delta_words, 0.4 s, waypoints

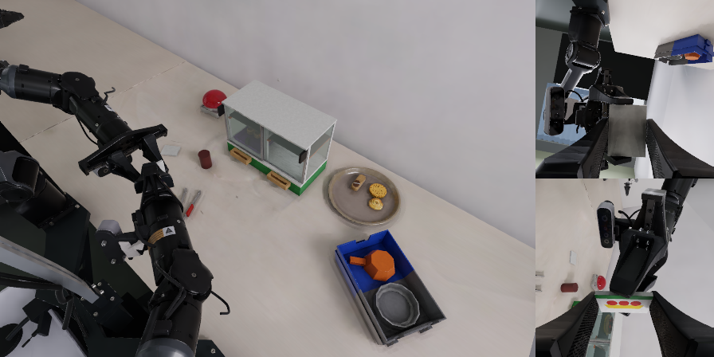R -201 407 319, -42 14 90, 4 -98 17, 53. L -209 410 338, 70 33 -63, 62 16 77, 39. Camera 698, 0 78 63, 100 0 0

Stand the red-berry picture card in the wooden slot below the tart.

R left 1 tipaway 0 close 5 L tipaway 0 open 25
